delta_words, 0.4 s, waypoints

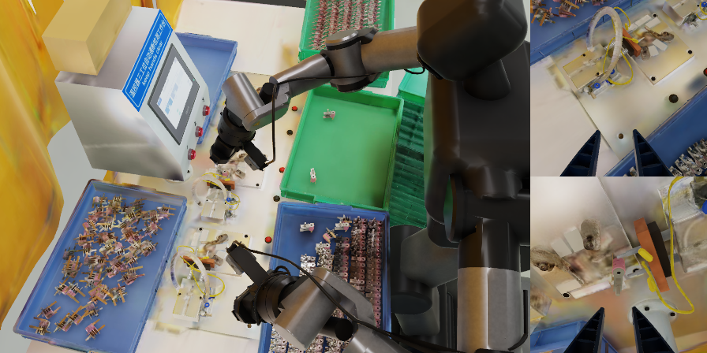R -123 1120 887, -27 95 18, -55 0 -84, 24. L -41 1020 452, -44 79 44, 71 0 71, 28. Camera 1192, 0 80 59, 100 0 0

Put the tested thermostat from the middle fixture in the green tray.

R left 3 down 43 away 3 tipaway 0 close 1 L right 0 open 1
